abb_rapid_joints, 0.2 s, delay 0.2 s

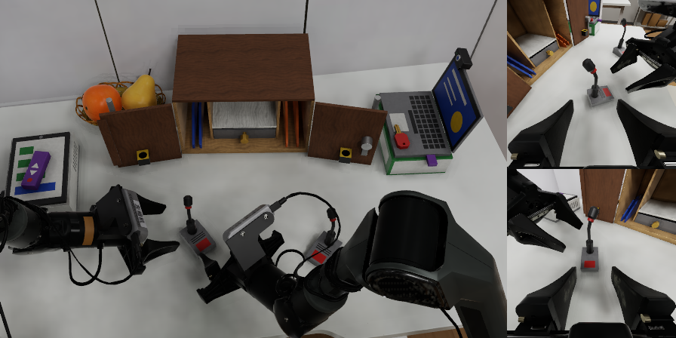R joints 63 121 -41 39 -50 -11, 273 39 50, 72 47 -50, 54 -84 -2, 58. L joints 5 119 -44 92 -56 -23, 319 128 64, 19 -83 -52, -97 -23 1, 72. Camera -125 36 869, 56 -8 -83, -14 -99 0
T_ROB_R: MoveAbsJ [63.2,120.8,-40.6,39.4,-49.5,-11.4], vmax, fine, tool0;
T_ROB_R: g_MoveTo 57.7;
T_ROB_L: MoveAbsJ [4.6,118.7,-44.1,91.6,-56.0,-23.0], vmax, fine, tool0;
T_ROB_L: g_MoveTo 71.7;

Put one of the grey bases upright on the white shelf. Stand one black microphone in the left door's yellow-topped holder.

T_ROB_R: MoveAbsJ [65.9,125.8,-41.8,41.6,-55.4,-9.9], vmax, fine, tool0;
T_ROB_L: MoveAbsJ [4.6,118.7,-44.1,91.7,-56.0,-23.0], vmax, fine, tool0;
T_ROB_L: g_MoveTo 72.3;
